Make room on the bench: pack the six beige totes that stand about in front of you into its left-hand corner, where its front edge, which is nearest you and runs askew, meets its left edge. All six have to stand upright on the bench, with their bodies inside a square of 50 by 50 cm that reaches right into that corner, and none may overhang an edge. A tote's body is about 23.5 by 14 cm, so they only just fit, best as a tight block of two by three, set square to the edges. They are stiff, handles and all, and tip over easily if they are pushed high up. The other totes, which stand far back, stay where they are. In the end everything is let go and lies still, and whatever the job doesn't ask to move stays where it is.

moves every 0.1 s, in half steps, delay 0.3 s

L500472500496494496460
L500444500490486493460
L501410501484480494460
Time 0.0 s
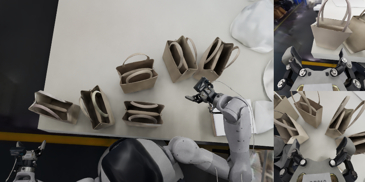C577 R569787321439556556568501573127e618784215 L359811256497530595600500503126e421828162

L502392504481476488460e410426454
L505382512481476491460e387400455
L507388517477476493472
L511390526478476491488
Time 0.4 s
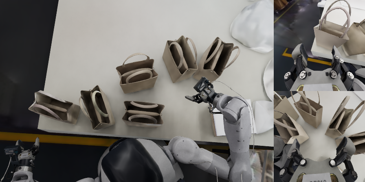C577 R569787321439556556568501573127e618784215 L358799256488538592598492516077e413822160

L515384537483476492500e387344512
L518400543484480494500e410334514
L514416545484482494500
L506454527490490496500
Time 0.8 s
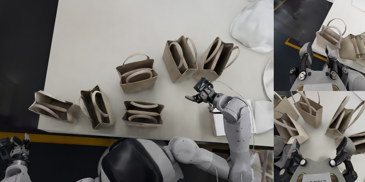C577 R569787321439556556568501573127e618784215 L360776260477553582593486535042e390800157

L500482508
hold
hold
L503502503e499498501
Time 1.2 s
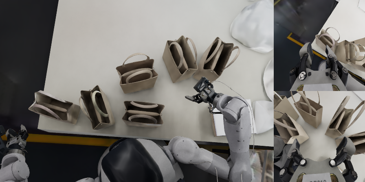C577 R569787321439556556568501573127e618784215 L362763267471560574588487545042e378775160

L512506511496504496500e496486504
L524512524491508492500e491468510
L532518534487510491500e488452516
L540526539482510487500e488440522
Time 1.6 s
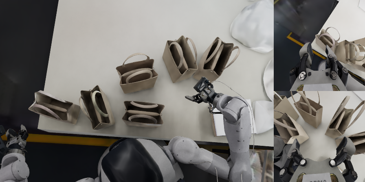C577 R569787321439556556568501573127e618784215 L363763267472561574588486545042e377774161

L546534541479510484500e489426528
L548542540473508482500e493416534
L547546537469504480500e498406544
L542548534468500482500e506398551
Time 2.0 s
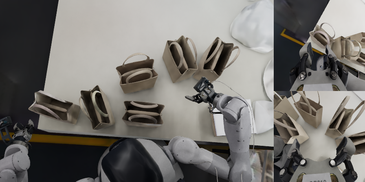C577 R569787321439556556568501573127e618784215 L371767274483570569590482540042e375764165

L533548526466492483500e516396554
L525548523465486485500e525394562
L512546519465480488500e536396567
L499540516468474493500e547400571
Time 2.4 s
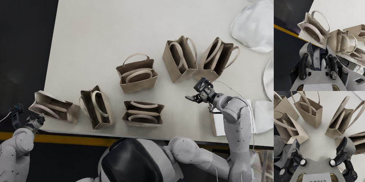C577 R569787321439556556568501573127e618784215 L382777282497585553588477542042e376745173

L490534515470468497500e555408573
L480524514473464503500e564416576
L470514516478462507500e571424574
L464504516485462511500e576436571
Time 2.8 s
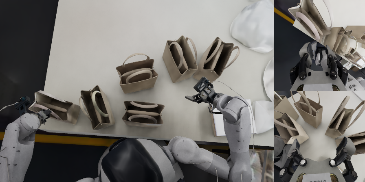C577 R569787321439556556568501573127e618784215 L386785286499595532578480559042e383725187

L461494516490462515500e579446565
L461484516492464517500e577456561
L463476518495468517500e574466555
L467474519498472517500e568476547
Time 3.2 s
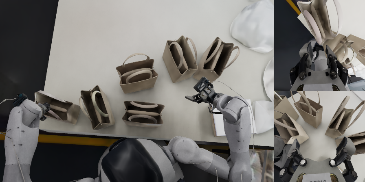C577 R569787321439556556568501573127e618784215 L382787289490598518560491580042e397710201

L471474517501476517500e559484539
L478476515501482514500e548488530
L484480509502488510500e537492522
L489488506502492507500e522496512
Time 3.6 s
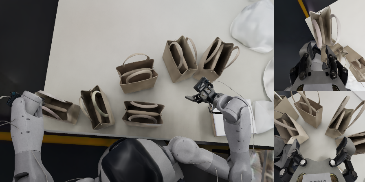C577 R569787321439556556568501573127e618784215 L376782293476596512542498591042e411704211

L493494502e509498505
hold
hold
hold
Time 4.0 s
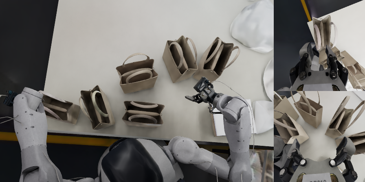C577 R569787321439556556568501573127e618784215 L373779295470595511534500594042e418702215

hold
L499518499
L499536499
L501556496e509502516
L503558497e518502522
L497540492
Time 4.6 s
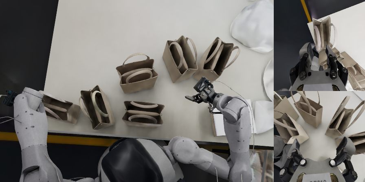C577 R569787321439556556568501573127e618784215 L373781295468594512534500594042e418702216

L498530493
L501530499
L503528500e517502517
L503520500e522500517
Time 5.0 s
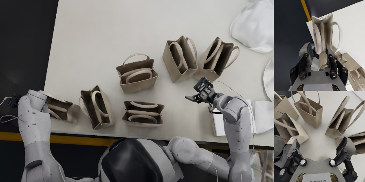C577 R569787321439556556568501573127e618784215 L373790295469594511534500594042e420703219

L497508497499502501460
L498506496499502499460
L501502499500502500472
L500502500500500500486
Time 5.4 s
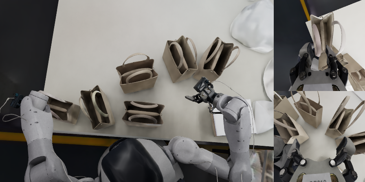C577 R569787321439556556568501573127e618784215 L373794295469594512534499594035e422703221

L501502501500500500486
L503502500500500500486
L501496499
L501488499
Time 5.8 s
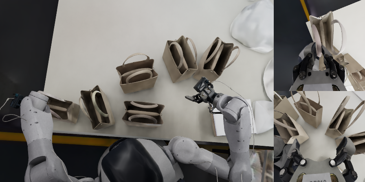C577 R569787321439556556568501573127e618784215 L373794295469594512535500594016e422703221

L500472500
L499458501
L495466506e523494502
L496484504e519498506
L496492502
L496494502
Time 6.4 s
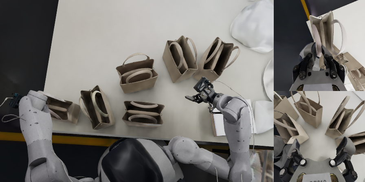C577 R569787321439556556568501573127e618784215 L373790294470595511535500594016e423703220

L497494503
L497494503
L499494501
L499496501
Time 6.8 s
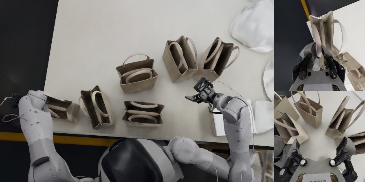C577 R569787321439556556568501573127e618784215 L373789294470595511535500594016e425702221

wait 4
L496500502500506500490
L493500502500510500490
L492500500499516499490
L492500500499522499490
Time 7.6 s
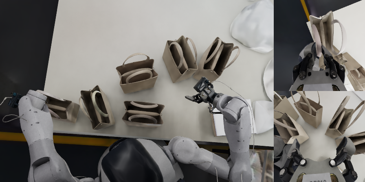C577 R569787321439556556568501573127e618784215 L373789295469594512536500593016e425702221

L492500503501530499490
L492502503501534499490
L494502500500534497490
L496502502499534499490
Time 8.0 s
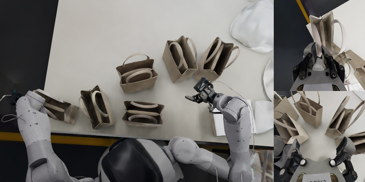C577 R569787321439556556568501573127e618784215 L371788296471594516549500587016e423702220

L497502503500534500490
L497502503500534500490
L497502503500534497490
L496500504500534497490
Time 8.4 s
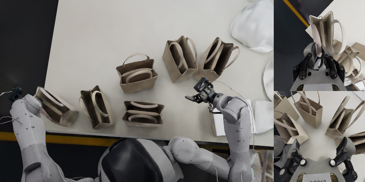C577 R569787321439556556568501573127e618784215 L370789297476594523570501572016e419702217

L495500506500536500490
L495502506499536499490
L496504507500534497490
L496504507501534499490
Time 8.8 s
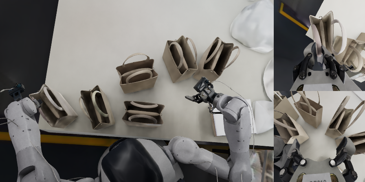C577 R569787321439556556568501573127e618784215 L369788298483594528586501551016e415703215

L496504507501536499490
L495504509500534500490
L491506510500534500490
L489508512500536497490
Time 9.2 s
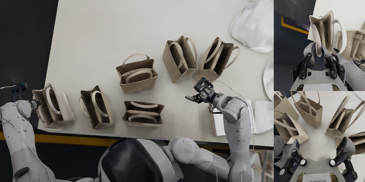C577 R569787321439556556568501573127e618784215 L368789299491594532596501526016e411705214

L482512511500536497490
L477514511501534499490
L475512510501524499490
L478508510501514499490
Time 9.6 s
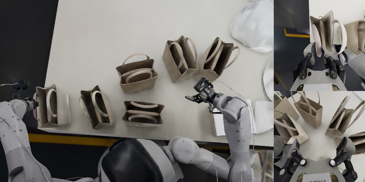C577 R569787321439556556568501573127e618784215 L366790301500595532600501500016e405708215

L483506507500508500490
L488504505500506500490
L492504503e474516493
L492502503e472518489
